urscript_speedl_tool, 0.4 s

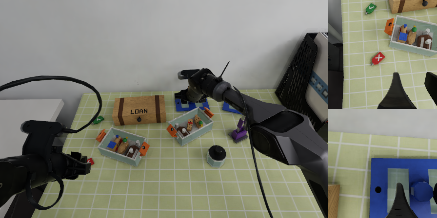R 94 544 545, -4 87 49, 100 0 7, 43. L -228 405 209, 7 82 56, 99 0 -12, 36. Camera 567, -2 74 67, 100 3 0

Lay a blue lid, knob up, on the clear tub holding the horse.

speedl(in_tool([0.000, 0.000, -0.001, 0.00, 0.00, 0.00]), a=5) # right
rq_move(142) # right
speedl(in_tool([0.000, 0.000, 0.000, 0.00, 0.00, 0.00]), a=5) # left
rq_move(158) # left
